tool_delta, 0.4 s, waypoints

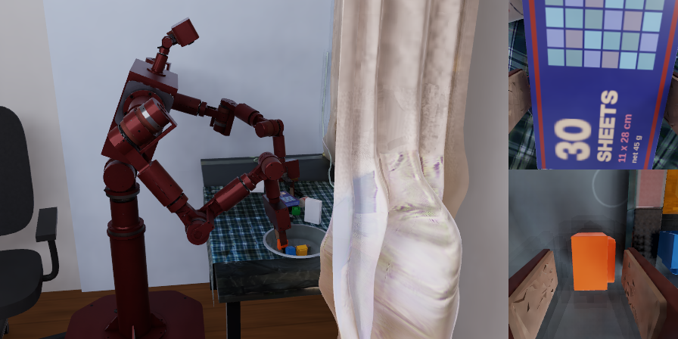R 90 809 1545, 17 98 5, 28 0 -96, 38. L 119 815 1919, 10 98 -15, -87 1 -49, 74. Camera 850, 0 34 94, 100 0 0

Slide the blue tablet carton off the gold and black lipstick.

R500501501500500500498 L502505500500500500485
